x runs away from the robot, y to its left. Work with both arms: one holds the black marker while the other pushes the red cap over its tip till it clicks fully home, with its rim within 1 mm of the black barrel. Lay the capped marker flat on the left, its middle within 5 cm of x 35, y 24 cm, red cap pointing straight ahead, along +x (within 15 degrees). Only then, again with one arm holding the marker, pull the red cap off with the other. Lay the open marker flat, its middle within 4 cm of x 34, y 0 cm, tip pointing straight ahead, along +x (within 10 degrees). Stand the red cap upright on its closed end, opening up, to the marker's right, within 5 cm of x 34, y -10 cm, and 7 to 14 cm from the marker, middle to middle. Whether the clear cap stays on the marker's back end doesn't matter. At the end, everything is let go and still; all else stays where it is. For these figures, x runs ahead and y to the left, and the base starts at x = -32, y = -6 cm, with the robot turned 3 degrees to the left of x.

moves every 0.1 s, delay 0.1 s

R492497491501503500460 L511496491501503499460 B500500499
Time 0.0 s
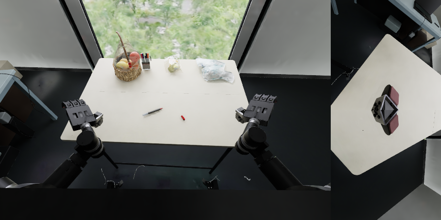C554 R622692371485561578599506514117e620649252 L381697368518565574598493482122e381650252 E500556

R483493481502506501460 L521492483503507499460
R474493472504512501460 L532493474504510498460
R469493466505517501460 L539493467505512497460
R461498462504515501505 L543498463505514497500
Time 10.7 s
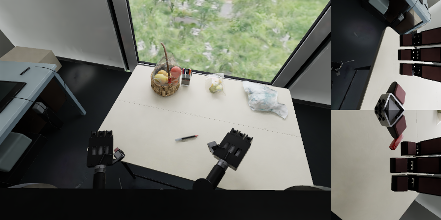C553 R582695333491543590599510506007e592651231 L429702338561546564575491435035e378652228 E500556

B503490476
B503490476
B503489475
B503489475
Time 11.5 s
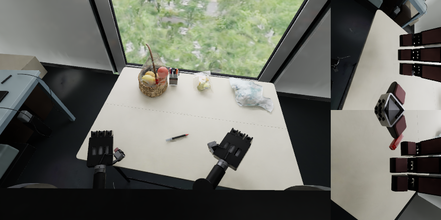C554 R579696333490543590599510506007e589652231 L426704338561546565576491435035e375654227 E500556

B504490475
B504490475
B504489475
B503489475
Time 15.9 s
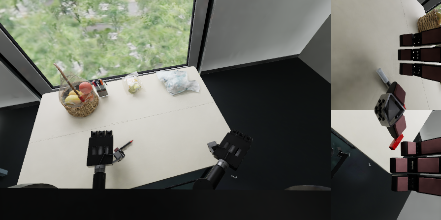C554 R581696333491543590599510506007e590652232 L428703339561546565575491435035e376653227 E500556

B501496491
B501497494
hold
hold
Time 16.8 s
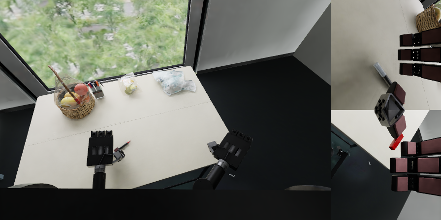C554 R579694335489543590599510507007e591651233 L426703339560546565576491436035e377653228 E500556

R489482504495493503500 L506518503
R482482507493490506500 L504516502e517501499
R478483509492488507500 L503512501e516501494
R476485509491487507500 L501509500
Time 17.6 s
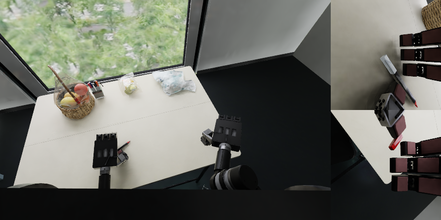C554 R559682342450559564587534537007e597652231 L429713340561545565575492435007e384653229 E500556

R475490510491486508500e508501523
R475491509490486508500e510501529
R475491510491486508500
R475491510491486508500
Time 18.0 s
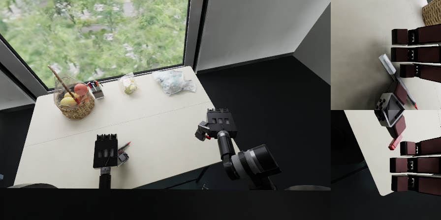C554 R549679345433560544574548547007e600652240 L429713340561545565576492435007e386653228 E500556

R475491510490487508500 L500498500
R474491510490487507500 L500496500
R473491509491486507500 L500488500e499499489
R473491509491486508500 L500480500e497498486
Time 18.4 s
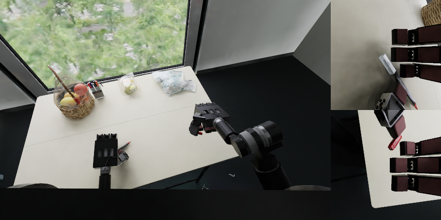C554 R537675348419556518556564553007e603650256 L429712340561546565576492435007e386653227 E500556

R473492509490486508500 L504468501501503500500
R472492509490486507500 L510458504503505501500
R471491508491487507500 L518453508505508501500
R470491507491487507500 L526452511506512501500
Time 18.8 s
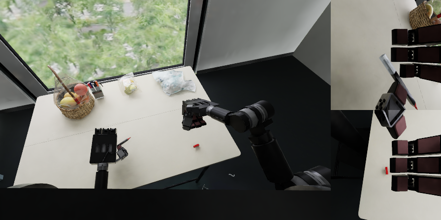C554 R523672352412545488533579551007e603643274 L434694342565544562570496429007e381652224 E500556

R471493506492489506500 L532457514508516502500
R473493505493491505500 L537463517510518503500
R477495503495494504500 L539469517511519503500
R481497502497497502500 L541473517511519503500
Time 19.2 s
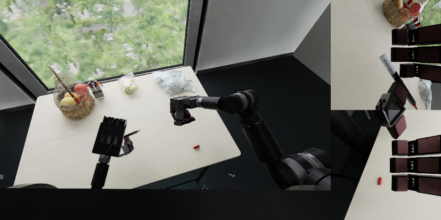C554 R511669354411535471519587546007e599637284 L450677348579538548548509413007e375652232 E500556

R490499500 L543475518510518504500
R497499500 L546476517510518504500
L543480514508515503500
L539485511506511502500e515500524
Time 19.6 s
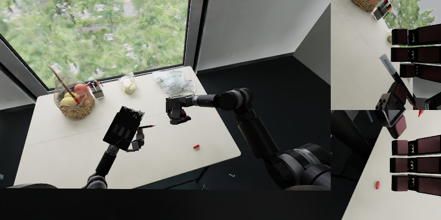C554 R508669354411535469518587545007e596635286 L467668354587537532525522406007e372652247 E500556

L530491507504506501500e521502508
L522496503502502501500
L512498501
L503499501
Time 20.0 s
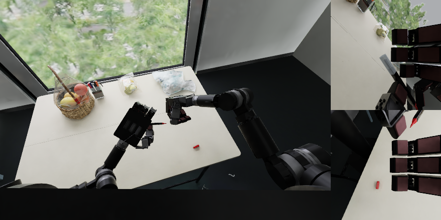C554 R508669354411535469518587545007e596635286 L480665356589537527517527405007e378652253 E500556

hold
hold
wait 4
R505497499505498501529
R510494498510496501529
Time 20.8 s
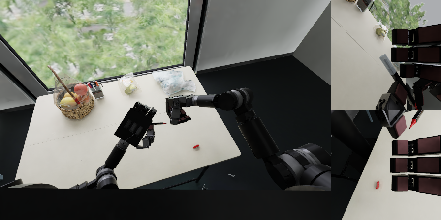C554 R509668354412535469518586547017e597636285 L480665356589537527517528405007e378652253 E500556

R514496496515497502507
R517496495518497503500
R519502493519497502500
R519505494520498502500
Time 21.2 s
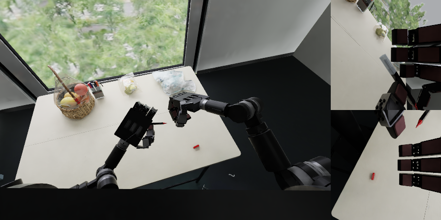C554 R515666353412540474512572568034e607642276 L480665356589537527517528405007e378652253 E500556

R519511493520498502500
R519515493520499502500
R520522491520498500500
R520526492520497499500
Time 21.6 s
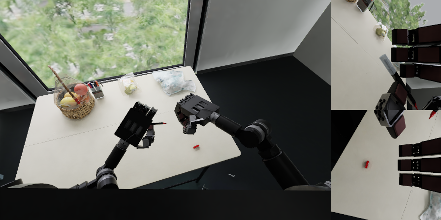C554 R523670351412544485508546588035e624648263 L480665356589537527517528405007e378652254 E500556

R521533491519496499500
R521540490519494497500
R521542492515489494500
R518543491511485492500
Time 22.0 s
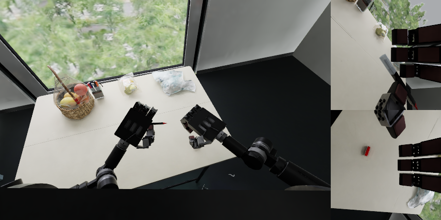C554 R531684347413549492501518598035e646643264 L480665356589537527517528405007e378652254 E500556

R515536495508485493500
R512532496506486493500
R510525499506491495500
R508520499505494497500
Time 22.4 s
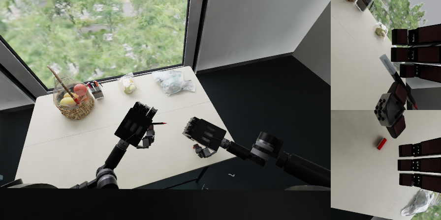C554 R536699344422559480481508598035e652637271 L480665356589537527517528405007e378652254 E500556

R504511499502497499500
R501503500
hold
hold
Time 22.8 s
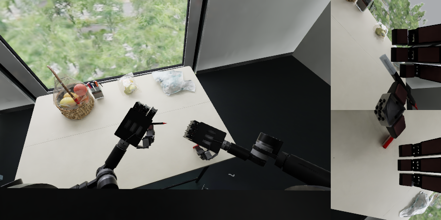C554 R538703343423561479477505597035e650638271 L480665356589537527517528405007e378652254 E500556

hold
R499509500
R499519500500498500500
R500519500
R500516501
R499512500e488510489
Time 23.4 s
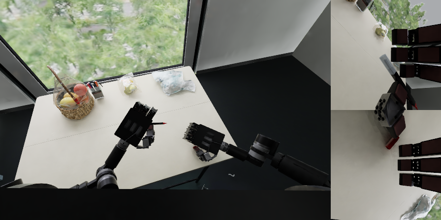C554 R538710344424561477475505597035e647640270 L480665356589537527517528405007e378652254 E500556

R499508499e489510487
R500505501
R500505500
R500504499500499500475
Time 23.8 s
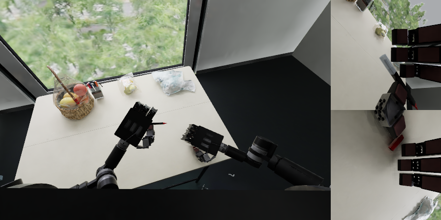C554 R538713344424561478475505597035e643643267 L480665356589537527517528405007e378652254 E500556

R500503500500499500475e493506490
Re494506489
hold
hold
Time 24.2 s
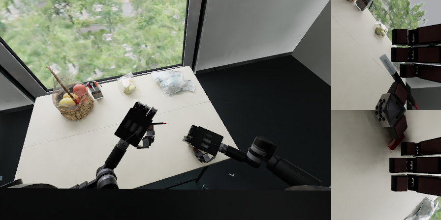C554 R537714344424561477474505596007e641644265 L480665356589537527517528405007e378652253 E500556

hold
R500498500
R500496500
R500488500
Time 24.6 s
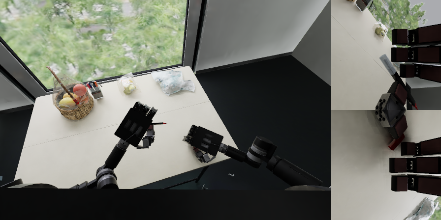C554 R537714344424561477474505597007e641644265 L480665356589537527517528405007e378652253 E500556

R500481500e509500492
R501478500e509499491
R501476500
R500486501
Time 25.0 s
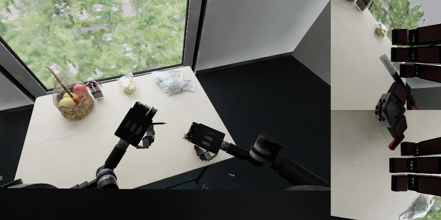C554 R537704343424560477474505597007e645643263 L480665356589537527517528405007e378652253 E500556

R500497501
hold
hold
R500489501498501502500 L502501498498500497500
R499479501497501504500 L504502497496500495500
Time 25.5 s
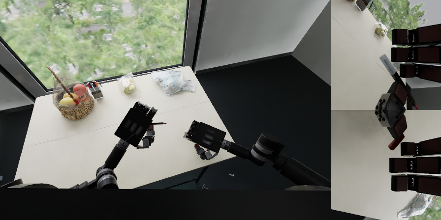C554 R537701344423559476475506597007e647642264 L480665356590536526517526405007e379652252 E500556

R498473504495502509500 L506504495493499493500
R496470506492503514500 L507504494492499490500e517504482
R496472506490504517500e492507489 L509505493491499488500e519504480
R496474507489504518500e488509488 L509507492489498487500
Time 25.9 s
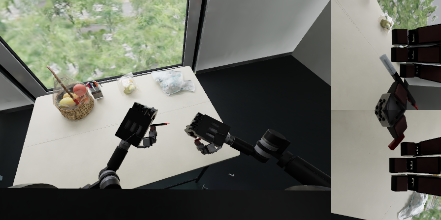C554 R536690345414543474476511597007e648642263 L483666354593527524520514403007e383653249 E500556

R496476507489504518500 L510505491489499487500
R496478507489504519500 L511506491489499487500
R496480507489504519500 L511506492489498487500
R496481507488504518500 L511506492490498487500
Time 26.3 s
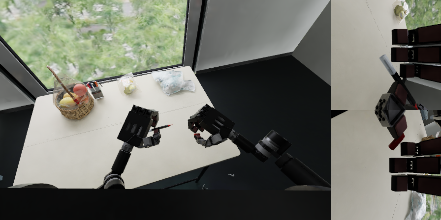C554 R534679348404511474477521595007e643645259 L487669350597512522523492403007e390654243 E500556

R496481507488504518500 L511505492490499486500
R496482507489504518500 L511506492489499487500
R496483506489504518500 L510506492489499487500e516499486
R496484506489504518500 L511505492489499486500
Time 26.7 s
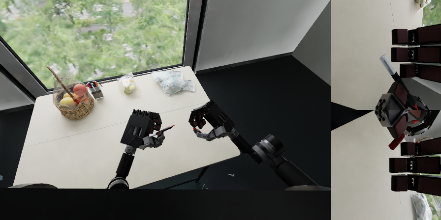C554 R532671351404479481475531592007e636648257 L492671347597495523521472406007e396653239 E500556

R496485507489504519500 L511506492489498487500
R496485507488504519500 L511506492489498487500
R495485506488504518500 L512505492489499487500
R495485506489504518500 L512505493489499487500
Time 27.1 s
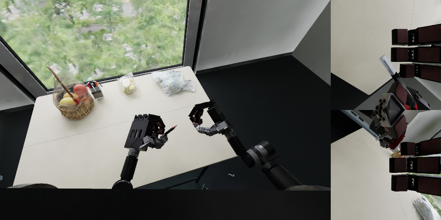C554 R530662354416446495469540587007e626650254 L498673343593478528514450415007e403652234 E500556

R496485506489504518500 L512505493489499487500
R496486505489504518500 L512504493489499487500
R495487505489504519500 L512503494490498487500
R494487505488504519500 L512503494491498488500e508498500
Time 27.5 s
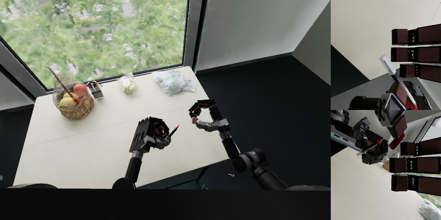C554 R529656357432427508463544582007e617652250 L503675340588466534505436424007e408651231 E500556

R494487504488503519500 L511502496492499490500e506499501
R494488504489503519500 L510500498493500491500
R493490503489504518500 L509497500495500494500
R493490502489504518500 L508495502496499496500
